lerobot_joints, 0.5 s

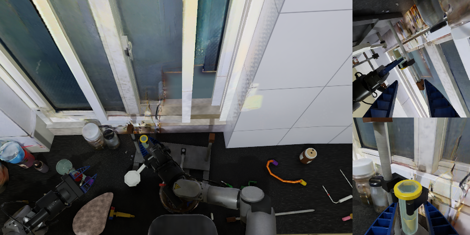R joints -56 -26 77 -84 44 38 14, 516 124 160, 79 59 -15, 60 -80 0, 39. L joints 4 87 -38 -89 29 -51 -97, 379 341 180, 73 -65 -21, 67 62 41, 39. Camera 45 -24 1316, 45 1 -89, -1 -100 -2
{"right_j1.pos": -56.1, "right_j2.pos": -25.7, "right_j3.pos": 77.3, "right_j4.pos": -84.3, "right_j5.pos": 44.0, "right_j6.pos": 38.2, "right_j7.pos": 14.2, "right_grip.pos": 38, "left_j1.pos": 3.6, "left_j2.pos": 86.8, "left_j3.pos": -38.0, "left_j4.pos": -88.6, "left_j5.pos": 29.0, "left_j6.pos": -51.3, "left_j7.pos": -97.3, "left_grip.pos": 38}

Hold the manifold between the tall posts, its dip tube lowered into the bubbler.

{"right_j1.pos": -52.4, "right_j2.pos": -32.8, "right_j3.pos": 78.6, "right_j4.pos": -97.5, "right_j5.pos": 43.4, "right_j6.pos": 43.3, "right_j7.pos": 10.5, "right_grip.pos": 39, "left_j1.pos": 3.6, "left_j2.pos": 86.8, "left_j3.pos": -38.0, "left_j4.pos": -88.6, "left_j5.pos": 29.0, "left_j6.pos": -51.3, "left_j7.pos": -97.3, "left_grip.pos": 39}
